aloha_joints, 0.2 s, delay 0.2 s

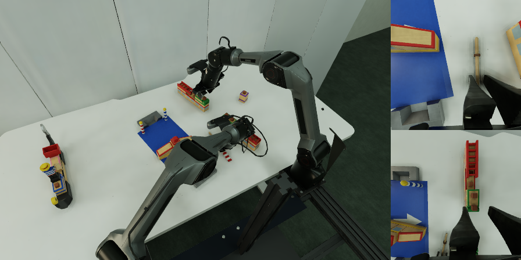R joints 13 124 -96 -2 49 0, 487 -203 104, 28 7 -96, 24 -97 0, 48. L joints -70 148 -117 28 60 -84, 259 -151 17, 40 3 -92, 1 -100 -3, 25. Camera -179 207 804, 55 -30 -78, -48 -88 0
[-1.220, 2.589, -2.039, 0.491, 1.041, -1.467, 0.25, 0.231, 2.157, -1.680, -0.033, 0.856, -0.008, 0.49]

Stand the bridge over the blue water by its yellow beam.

[-1.237, 2.492, -1.963, 0.487, 1.065, -1.477, 0.26, 0.231, 2.157, -1.680, -0.033, 0.856, -0.008, 0.50]
